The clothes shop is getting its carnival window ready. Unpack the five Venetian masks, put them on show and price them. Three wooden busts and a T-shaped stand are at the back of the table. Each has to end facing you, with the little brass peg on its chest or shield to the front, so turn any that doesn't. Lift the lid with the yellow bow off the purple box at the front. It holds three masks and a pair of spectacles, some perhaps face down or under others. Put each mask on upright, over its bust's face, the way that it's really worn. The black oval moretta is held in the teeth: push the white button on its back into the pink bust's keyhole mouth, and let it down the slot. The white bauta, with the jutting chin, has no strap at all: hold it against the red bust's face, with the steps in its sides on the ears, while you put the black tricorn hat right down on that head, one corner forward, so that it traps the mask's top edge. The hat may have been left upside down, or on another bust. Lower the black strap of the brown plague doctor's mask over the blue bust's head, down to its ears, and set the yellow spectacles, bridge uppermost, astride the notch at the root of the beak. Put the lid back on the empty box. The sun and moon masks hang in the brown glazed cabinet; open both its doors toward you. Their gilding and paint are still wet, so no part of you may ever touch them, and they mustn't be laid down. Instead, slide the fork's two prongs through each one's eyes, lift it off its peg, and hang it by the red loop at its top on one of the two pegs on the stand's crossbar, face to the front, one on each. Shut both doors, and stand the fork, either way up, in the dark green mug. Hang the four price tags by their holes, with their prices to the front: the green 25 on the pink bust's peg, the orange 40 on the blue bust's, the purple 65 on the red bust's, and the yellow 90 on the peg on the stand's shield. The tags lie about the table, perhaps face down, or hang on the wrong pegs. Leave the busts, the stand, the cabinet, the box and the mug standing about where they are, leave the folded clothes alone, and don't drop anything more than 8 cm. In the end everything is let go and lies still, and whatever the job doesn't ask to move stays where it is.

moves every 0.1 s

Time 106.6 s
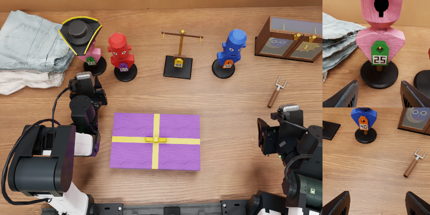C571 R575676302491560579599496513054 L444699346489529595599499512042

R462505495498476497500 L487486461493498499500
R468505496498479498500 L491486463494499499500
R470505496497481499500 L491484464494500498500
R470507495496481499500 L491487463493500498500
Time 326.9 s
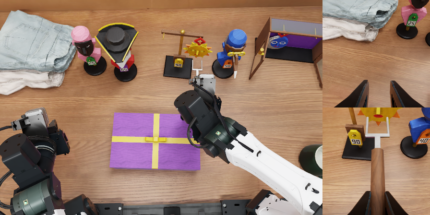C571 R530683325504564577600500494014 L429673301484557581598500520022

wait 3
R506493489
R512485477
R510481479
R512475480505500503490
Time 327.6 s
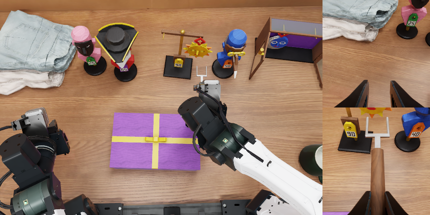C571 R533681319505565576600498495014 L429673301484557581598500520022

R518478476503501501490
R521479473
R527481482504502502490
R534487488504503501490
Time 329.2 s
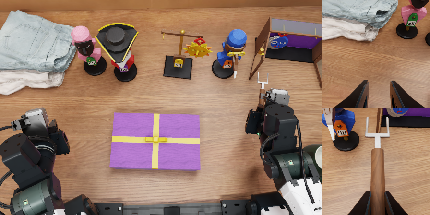C571 R577681314517563576598495482014 L429673301484557581598500520022

R518503507502493499490
R516505508501492499490
R517506511501492499490
R521512517501493498490
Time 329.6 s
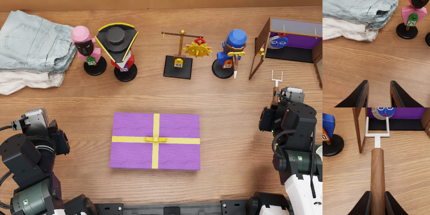C571 R587683316520561576598494480014 L429673301484557581598500520022

R521516521501493498490
R520518523500493499490
R517520525500494499490
R514518529502494499490
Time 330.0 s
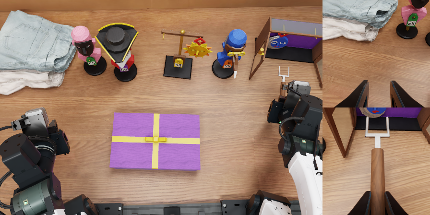C571 R595690323521562575598492480014 L429673301484557581598500520022

R513518531502494499490
R512517531501495499490
R512513534502496499490
R509505540504496499490
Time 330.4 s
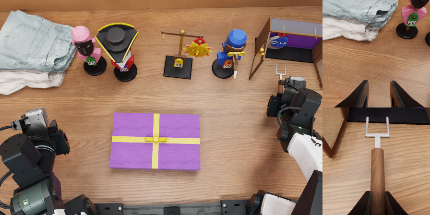C571 R600703332520565573598492481014 L429673301484557581598500520022

R507499541505496499490
R503495534505496499490
R502492531504496499490
R501491530504496500490
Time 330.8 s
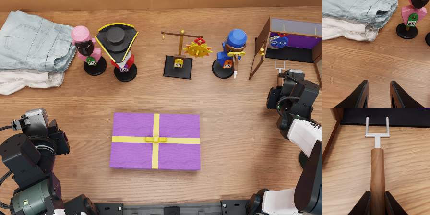C571 R603707339519567572598492482014 L429673301484557581598500520022

R499490530504496500490
R497490525504496500490
R497488523505496499490
R498487522505497499490
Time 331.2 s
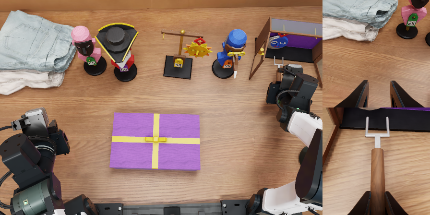C571 R603708343518567572598492483014 L429673301484557581598500520022

R499486523505497499490
R499485523505497499490
R500485523505497500490
R499486520505497500490
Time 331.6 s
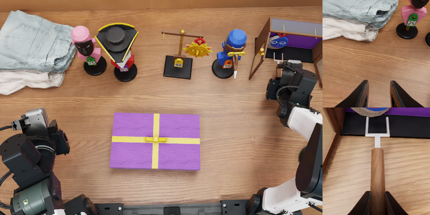C571 R603708347518567572598492483014 L429673301484557581598500520022

R498487516504497500490
R497488513504498500490
R497487512504498500490
R498488512504498500490
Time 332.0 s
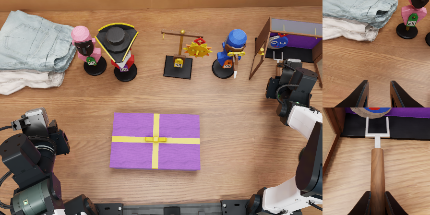C571 R603708347518567572598492484014 L429673301484557581598500520022

R499488512504498500490
R498490510503498500490
R498494506
R498497503
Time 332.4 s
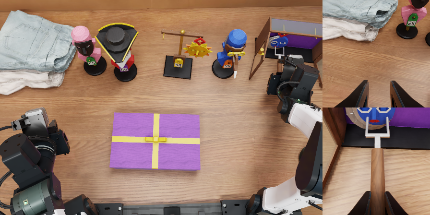C571 R603705350518564574598491484014 L429673301484557581598500520022

R498499501
R498500501
hold
hold
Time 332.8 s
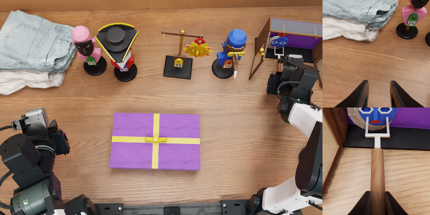C571 R603705350517564575598492484014 L429673301484557581598500520022

hold
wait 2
R500500503
R499500506501499500490
R499500507
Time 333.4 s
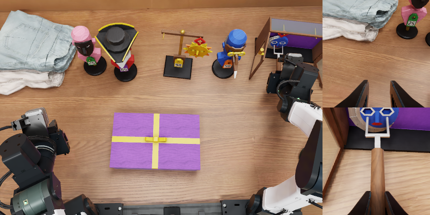C571 R603705352516564575599492485014 L429673301484557581598500520022

R500500504
R500498503
R500498502
R501498501
hold
R501498501
R501498501
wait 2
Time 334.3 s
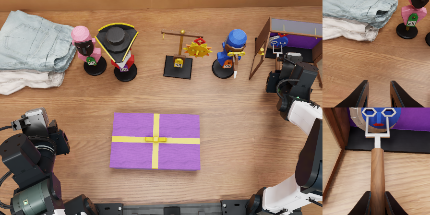C571 R602705352516564575599492486014 L429673301484557581598500520022

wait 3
R503500502
R505499504
R505500504
R503501501
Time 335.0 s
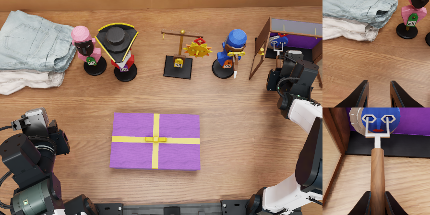C571 R603704354516563576599492486014 L429673301484557581598500520022

R501503499
R501503499
R501503499
R502503499
R501502499
hold
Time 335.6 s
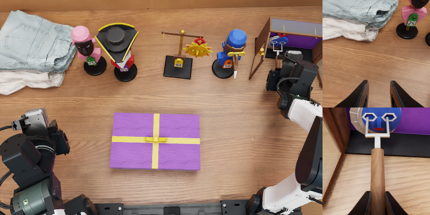C571 R603705354515564576599492486014 L429673301484557581598500520022

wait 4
R503500503
R504501506500501500490
R503501509
R502502509
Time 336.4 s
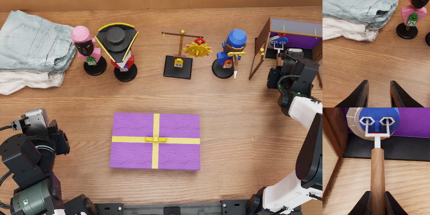C571 R604705356516563576599492486014 L429673301484557581598500520022

R501501509
R500501508500500500490
R498502506
R498502506
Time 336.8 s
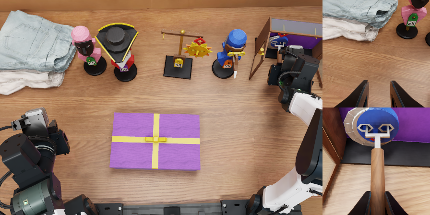C571 R605705359516563576599492486014 L429673301484557581598500520022

R499502507500500500490
R499501506
R499502503
R499501502
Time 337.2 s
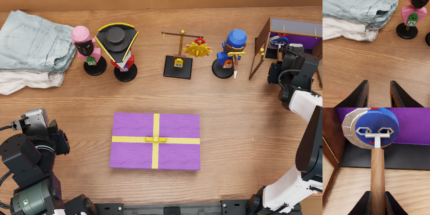C571 R605705361516563576599492486014 L429673301484557581598500520022

hold
hold
R498501500
hold
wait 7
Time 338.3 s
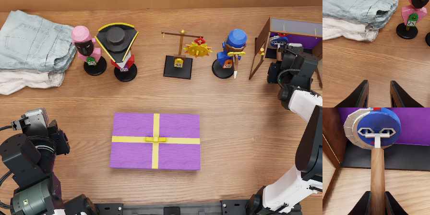C571 R605705361516563576599492486014 L429673301484557581598500520022

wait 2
R499498496501500500490
R498496493
R498495493502500499490
R499494494
R501493495503500499490
R503491496503501499490
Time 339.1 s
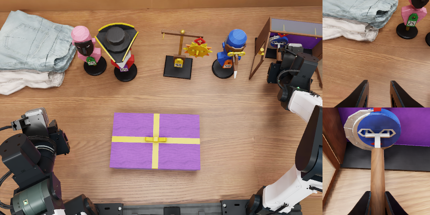C571 R605705361516561577599492486014 L429673301484557581598500520022

R502493495
R502494494
R502494494
R502494494
R502494494
R502494494
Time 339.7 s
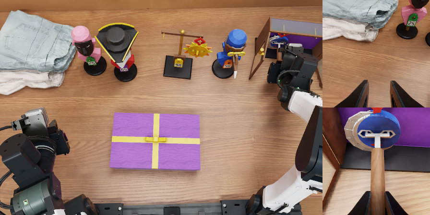C571 R605705361516561577599492486014 L429673301484557581598500520022

R502494495
R501495498
R501496499
R501498500
